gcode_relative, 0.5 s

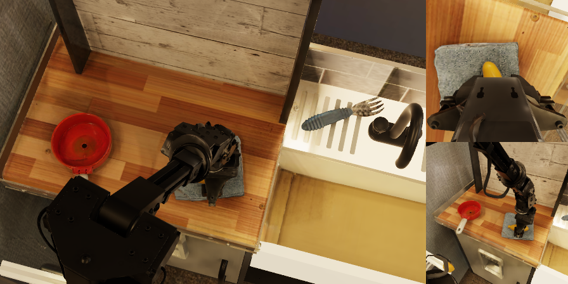R 273 -62 155, 2 0 -100, -96 -28 -2, 33. Camera 16 -135 999, 34 9 -93, 26 -96 0

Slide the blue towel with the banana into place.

G91 G1 X5.6 Y0.6 Z20.5 A0.5 B-0.3 C0.0 S33.0
